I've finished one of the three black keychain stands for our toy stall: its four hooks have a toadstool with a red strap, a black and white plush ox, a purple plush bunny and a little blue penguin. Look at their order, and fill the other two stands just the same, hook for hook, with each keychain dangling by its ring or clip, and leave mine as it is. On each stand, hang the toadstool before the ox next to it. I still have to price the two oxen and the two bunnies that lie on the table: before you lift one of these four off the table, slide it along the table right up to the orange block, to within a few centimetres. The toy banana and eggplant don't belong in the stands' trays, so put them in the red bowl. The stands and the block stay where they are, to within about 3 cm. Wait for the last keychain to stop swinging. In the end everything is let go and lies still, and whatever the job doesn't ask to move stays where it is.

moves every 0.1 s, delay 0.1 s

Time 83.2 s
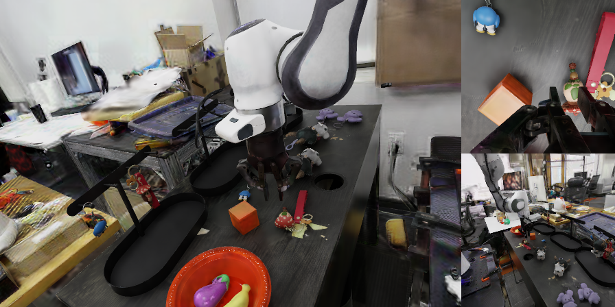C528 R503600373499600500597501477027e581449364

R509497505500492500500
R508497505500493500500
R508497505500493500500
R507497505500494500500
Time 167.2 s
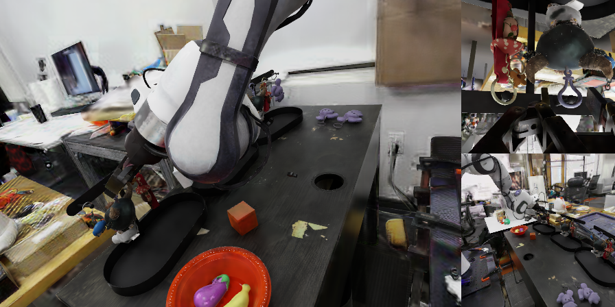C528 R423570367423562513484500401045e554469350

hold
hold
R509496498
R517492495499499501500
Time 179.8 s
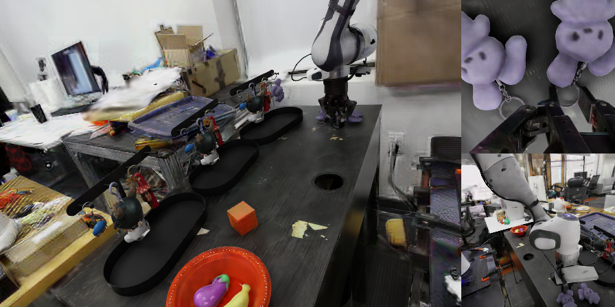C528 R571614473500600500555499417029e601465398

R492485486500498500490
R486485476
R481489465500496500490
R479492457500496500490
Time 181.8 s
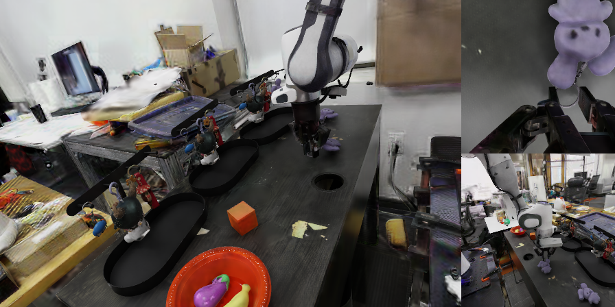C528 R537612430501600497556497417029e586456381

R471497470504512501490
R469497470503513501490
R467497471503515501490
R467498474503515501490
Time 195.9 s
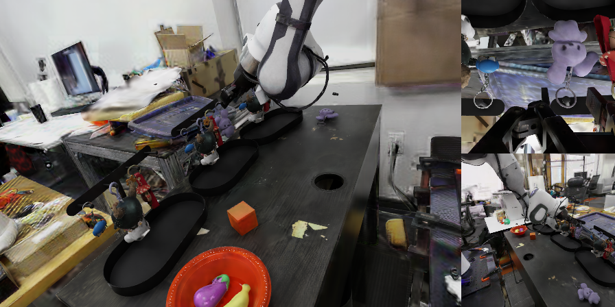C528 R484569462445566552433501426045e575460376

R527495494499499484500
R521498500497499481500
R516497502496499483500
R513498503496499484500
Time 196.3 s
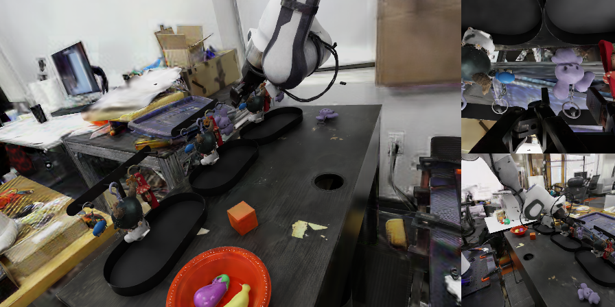C528 R492569459455574549434509426045e577455370

R510500505497499485500
R512503509494498483500
R513505512490498481500
R512504514490497483500
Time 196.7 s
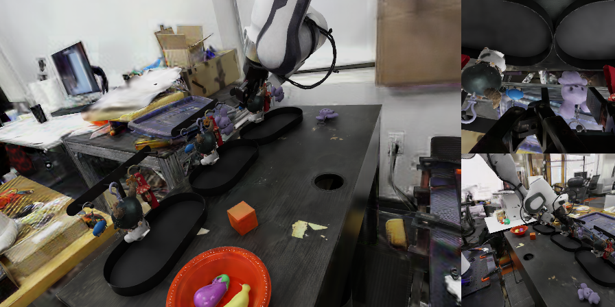C528 R498571458468585542436514424045e578452366

R510502516491496485500
R509502515492496488500
R508504514492495489500
R510508515494489490500
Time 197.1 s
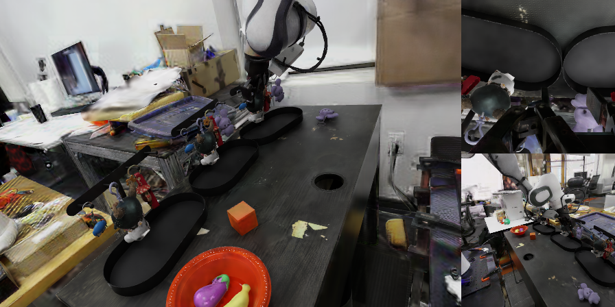C528 R505573460482593532440515422045e580451367

R512512517496482491500
R515516519498477492500
R517518520499474493500
R518520520499473493500
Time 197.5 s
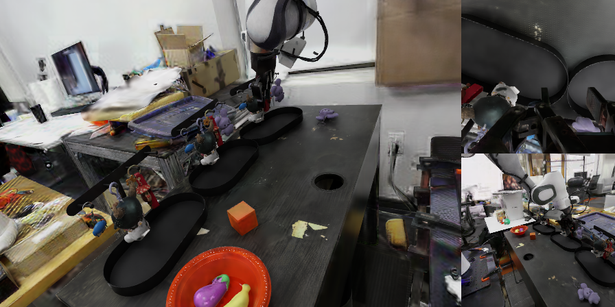C528 R512576463488596525455517412045e582452371

R518520520498472494500
R518520519498472495500
R517520519498472495500
R517520520498472495500
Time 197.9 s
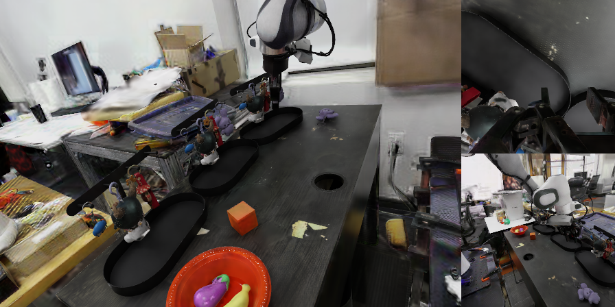C528 R521581466490598519482517403045e586453376

R517520520498472495500
R517521520499472495500
R517521521499472495500
R518522522499471495500
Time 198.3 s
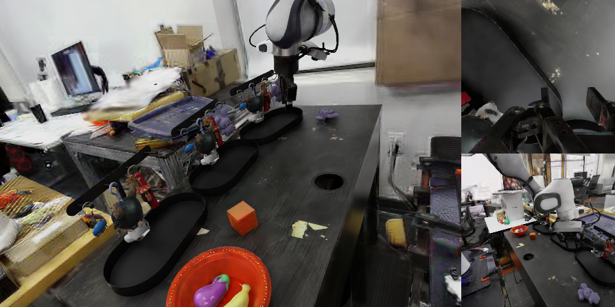C528 R529585468491599514507515401045e589454380

R519522522499471495500
R519522523499471495500
R520522523499471495500
R519522523498471496500
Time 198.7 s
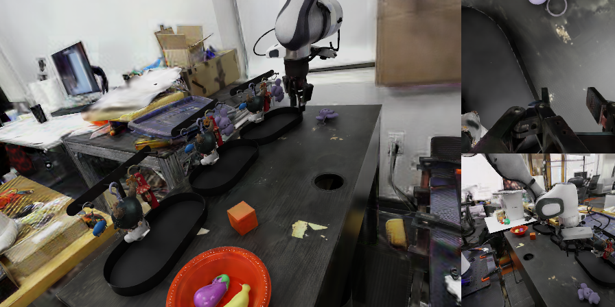C528 R540590472495599510538511408045e593456386

R519523523498471496500
R519523523498471497500
R520523524497471497500
R518523523497473498500
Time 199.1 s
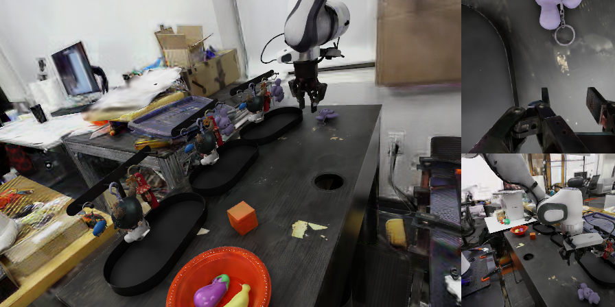C528 R549595475498600506563506423045e596459390

R515521522497476499500
R510519520498479499500
R503515516499486500500
R500514515499488500500
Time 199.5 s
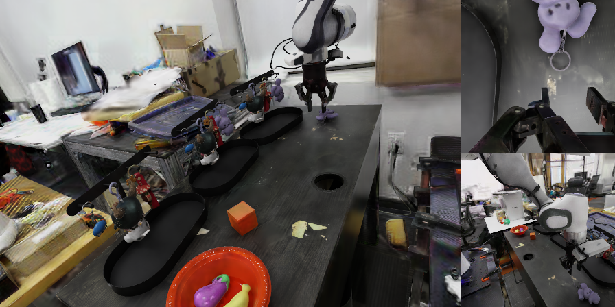C528 R556599478500600502579502439045e600462394

R499512514499489501500
R499512514499490501500
R500512514499491501500
R501513514499491501500
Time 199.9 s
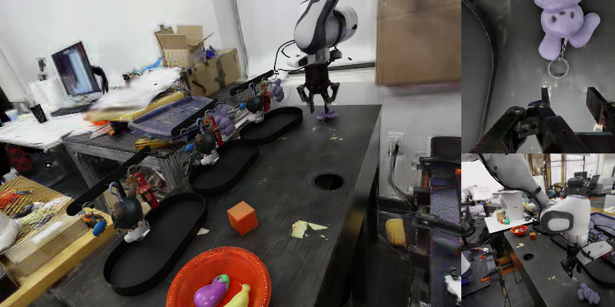C528 R559601480501600501585500447045e601463396

R501513514499491501500
R500512513499492501500
R497511512499494501500
R495510512500496501500
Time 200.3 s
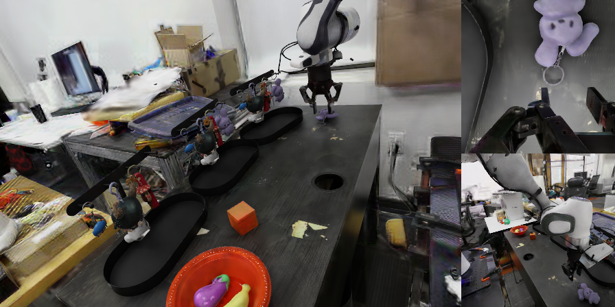C528 R561602480501600500589499454045e602464397

R493509511
R492508510
R492508510
R492508510
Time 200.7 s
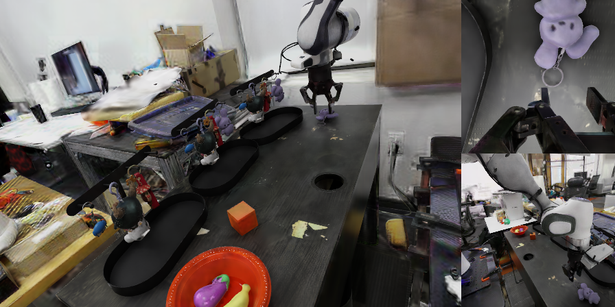C528 R561603481501600500589499455045e602465398

R494508509
R495506507
R497504504
R498501501
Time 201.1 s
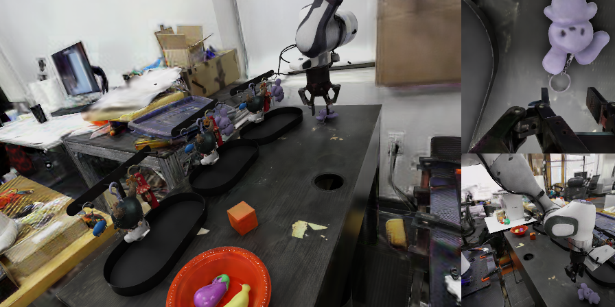C528 R560605483501600500590499456045e602467399

R499498499
R499497498
R500497498
R500498498
R500498498
R500498498
R501498498
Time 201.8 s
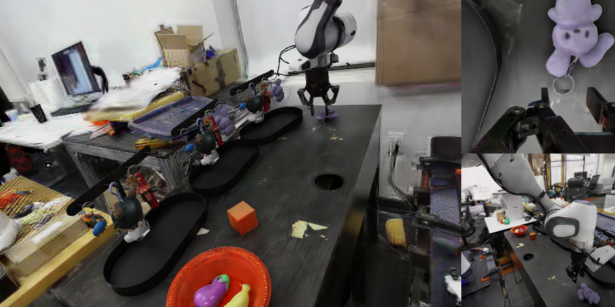C528 R559605484500600500590500456045e602468400

R501498498
R501498498
R502503497500498500500
R502508496500497500500
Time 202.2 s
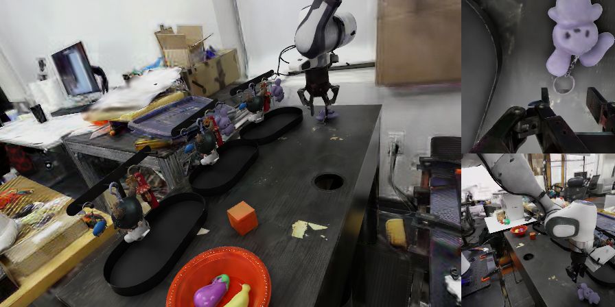C528 R559605484500600500590500456045e602468400

R502513496
R502517497
R501517499
R501518501
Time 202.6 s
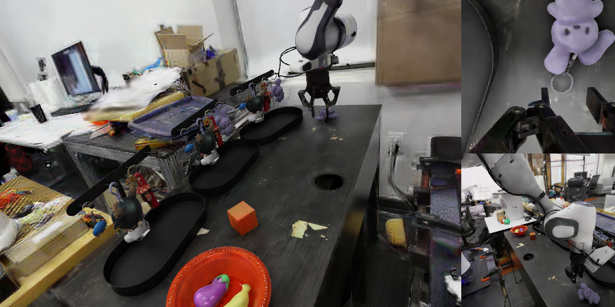C528 R560606482500600499591499458045e602468400

R500518503
R500517505
R500516506
R500516506
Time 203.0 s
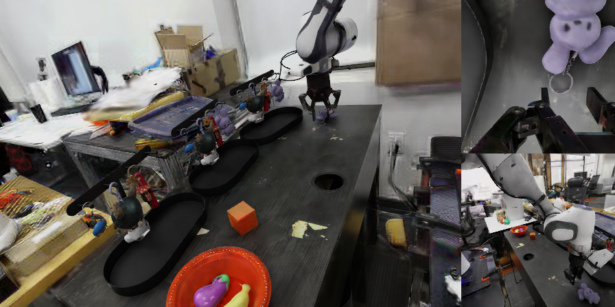C528 R560609481500600498591499458045e601469401

R500514507
R500513508
R500512508
R501512508
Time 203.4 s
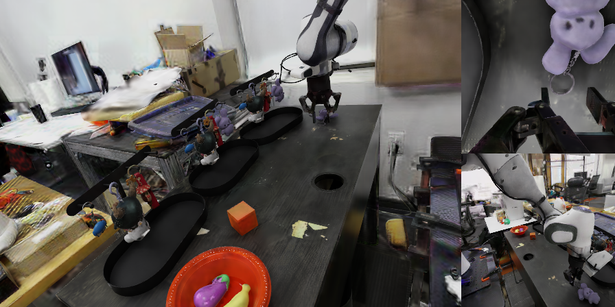C528 R560611481500600498591499458045e601470401

R501511509
R501510509
R501509509
R501509509
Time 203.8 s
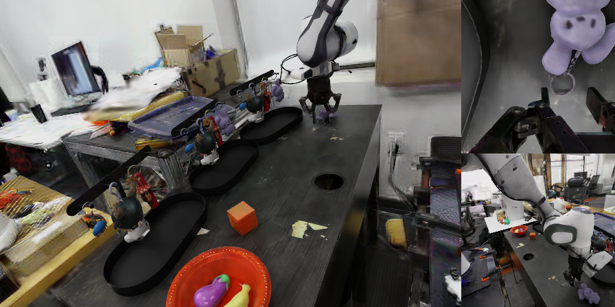C528 R560612481500600498591499458045e601471402

R501509509
R501508508
R500506506
R500503504
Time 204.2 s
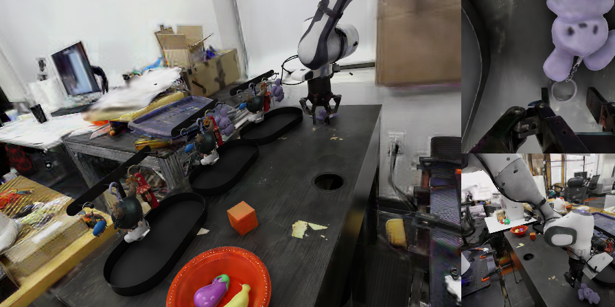C528 R560613482499600499591500458045e601472402

R499501502
hold
hold
hold
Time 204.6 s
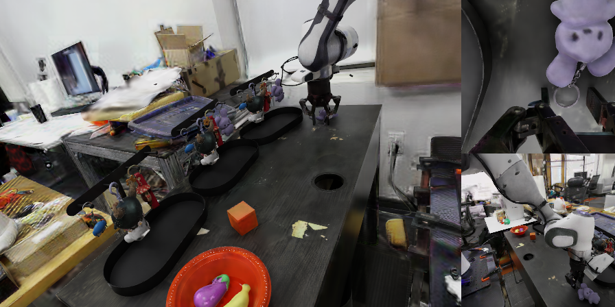C528 R560614483500600500591500459045e601473403

hold
hold
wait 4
R501499499499500500460
R501499499499500500460
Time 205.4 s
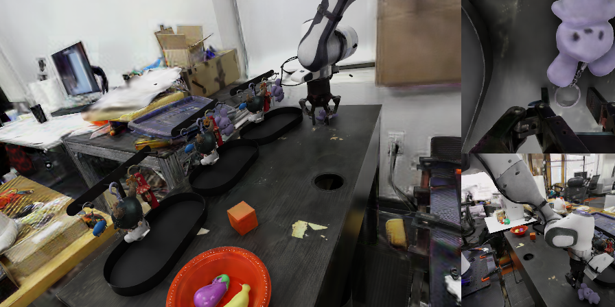C528 R560614483500600500591500459044e601473403

R501499499499500500460
R501499499499500500467
R501499499499500500472
R501499499499500500472
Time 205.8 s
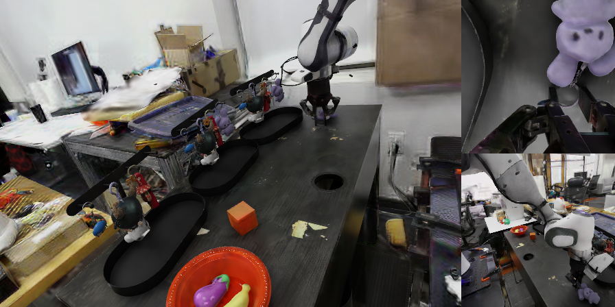C528 R560614483500600500591500459029e601473403

R501499499499500500472
hold
hold
hold
hold
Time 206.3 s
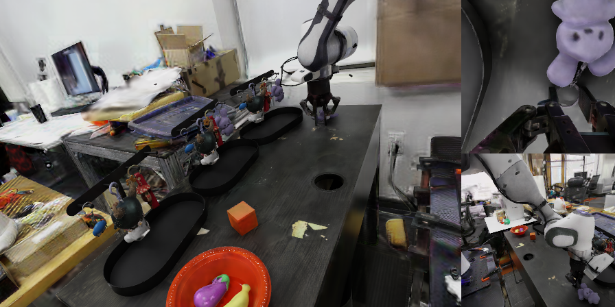C528 R560614483500600500591500459029e601473403

R498493498
R497486497
R487486487500505500490
R478487477500511500490
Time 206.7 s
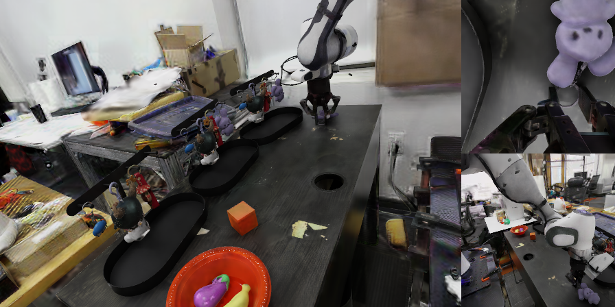C528 R560613483500600500591499458029e600472402

R469491465500515500490
R464494456500517500490
R466495457500516500490
R469495459501517501490
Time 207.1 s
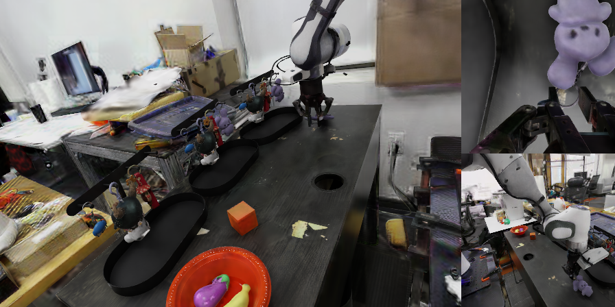C528 R553611477501600499586499448029e598470400

R471496461502518501490
R473497463503518501490
R472497462503518501490
R471497462503518501490
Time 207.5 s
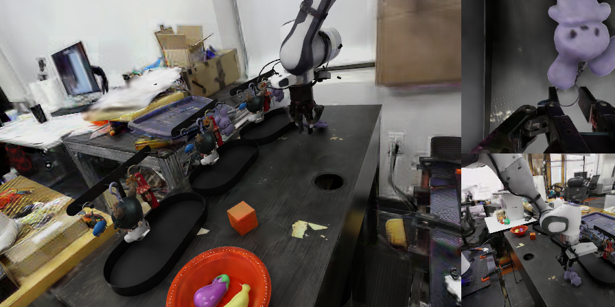C528 R541611465501600497575497434029e592467395

R472497463503518501490
R472497463503519501490
R471497463503519501490
R472497464503519501490
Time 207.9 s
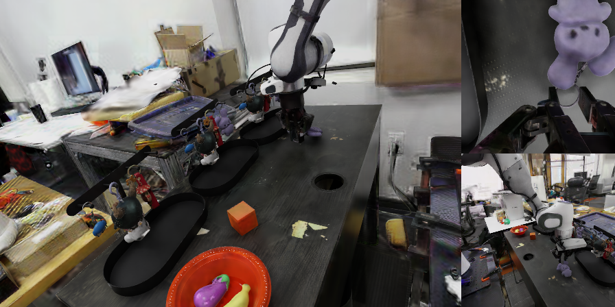C528 R531611454501600497562497422029e586465391

R472497464503519501490
R472498464503520501490
R474498466503519501490
R473498465503519502490
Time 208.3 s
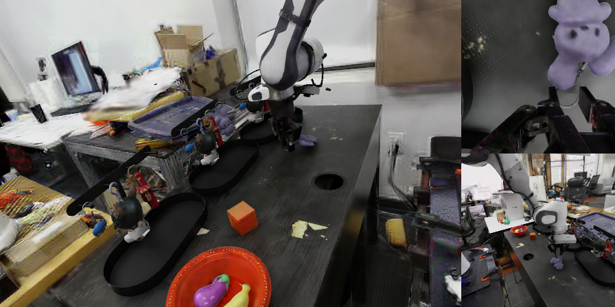C528 R522611443502600497547497412029e580465386

R473497465503520502490
R475497467503519502490
R475497466503519501490
R474497465503520501490
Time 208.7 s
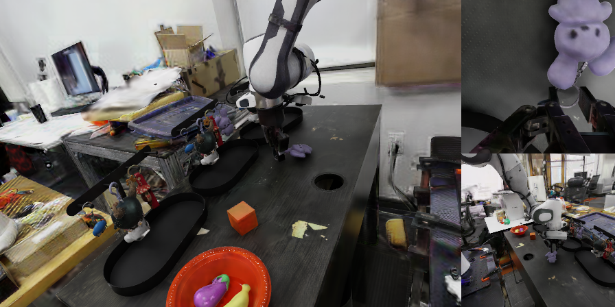C528 R514612434502600498532497405029e575464381

R476497468503518502490
R476497467503519502490
R476498466502520502490
R479498469502518502490
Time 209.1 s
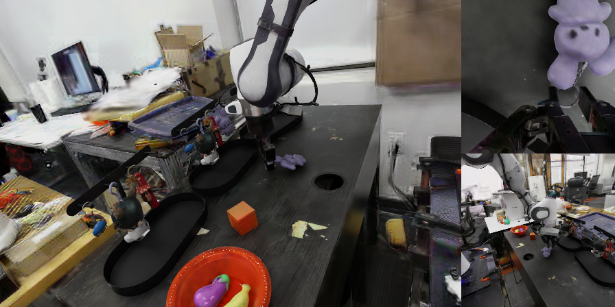C528 R504612423502600498512498401029e570464375

R477498467503519502490
R476498466503520501490
R477499470503518501490
R476500468502519502490
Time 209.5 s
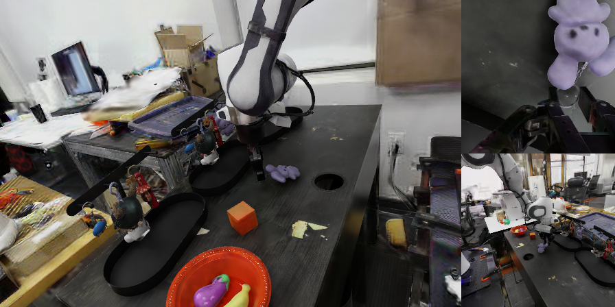C528 R497611412502600498494498400029e566464369

R476500470502519502490
R477501473502518502490
R482501483503513502490
R484502487503511502490
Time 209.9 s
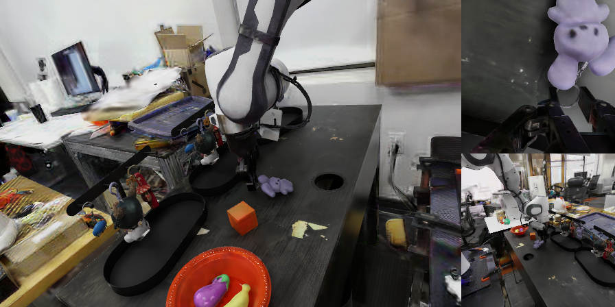C528 R490611402502600498477498403029e563464364

R486504490502510502490
R486504490502510502490
R487505491502509502490
R487506493502507501490
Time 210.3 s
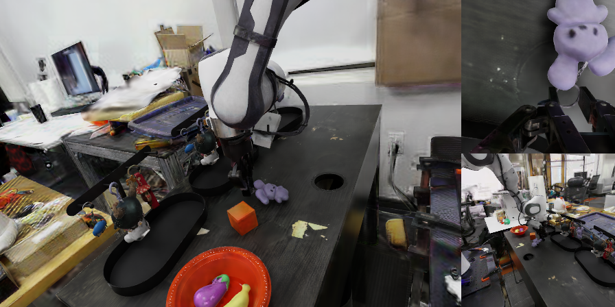C528 R487610397501600498468499405029e562464360

R488506494502506501490
R489506495502506501490
R490506495502506501490
R490506495502506501490
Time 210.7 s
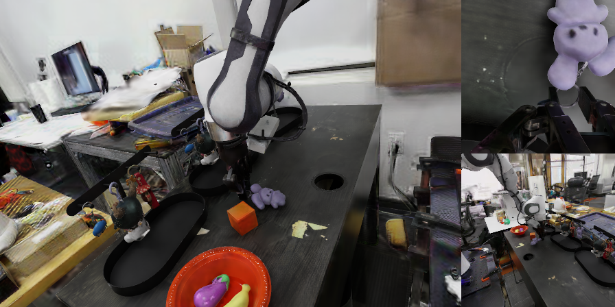C528 R485610394501600498463499407029e561464359

R491506497501505501490
R493505499501503501490
R494505501
R495505502
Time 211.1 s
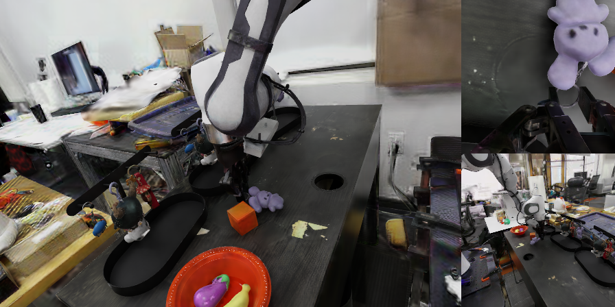C528 R484611392501600499460499408029e560465358

R496505502
R496505502
R496505501
R496504501
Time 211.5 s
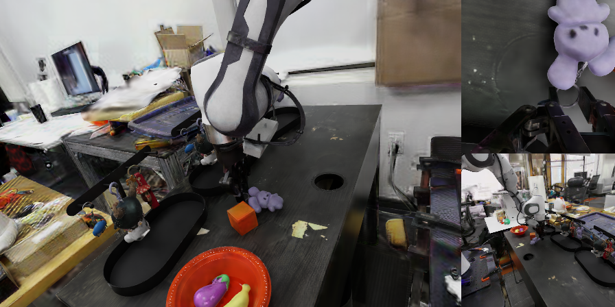C528 R484611393501600499459499409029e559465357

R497502501
R498501501
hold
hold
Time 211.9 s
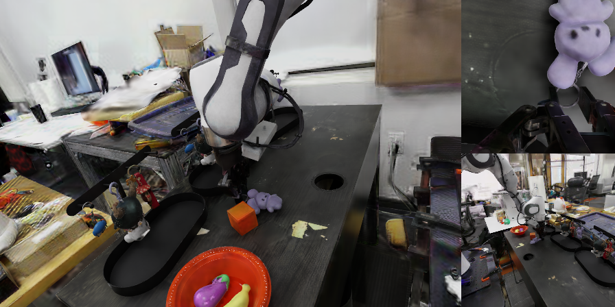C528 R483612393501600499459500409029e558466357

hold
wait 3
R502492499
R503484499
R506471499502500503490
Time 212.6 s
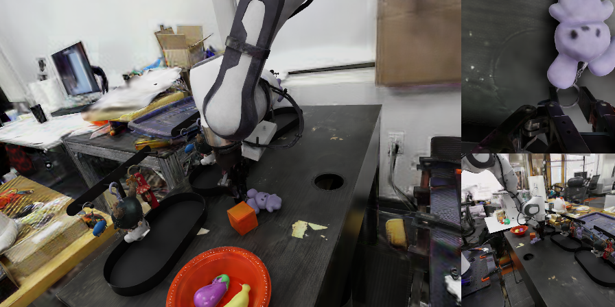C528 R483612393500600500459500409029e558466357

R510458498503500506490
R518443496505500511490
R527432493506500515490
R533425491508500518490
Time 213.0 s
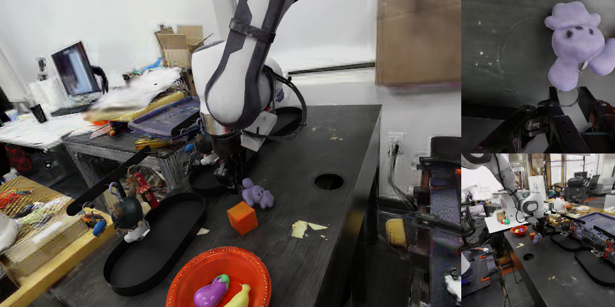C528 R481605395494600503458500409029e562462356

R536421489508500519490
R526426487509498520490
R514433485509497520490
R496449485509495519490
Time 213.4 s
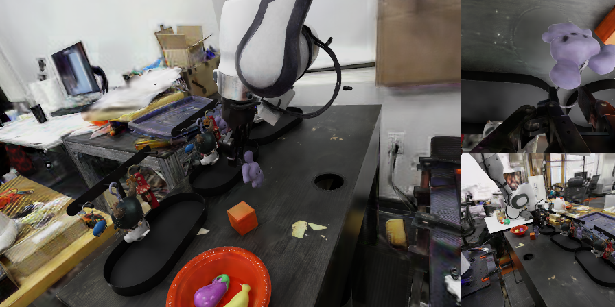C528 R484583395471595513457499410029e577447351

R481463486508494517490
R476475488507494514490
R468483489506493513490
R463487492506493513490
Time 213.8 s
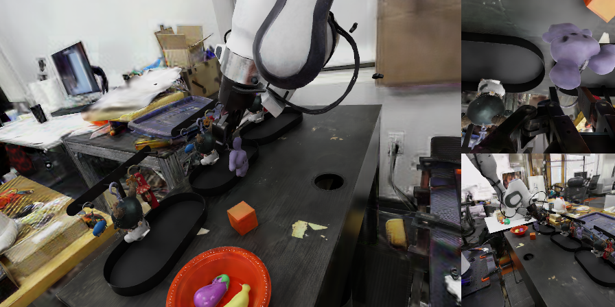C528 R478571392454587519460499408029e583443348

R459490494506493513490
R454492498508494515490
R450493500509494518490
R449497502507494515490
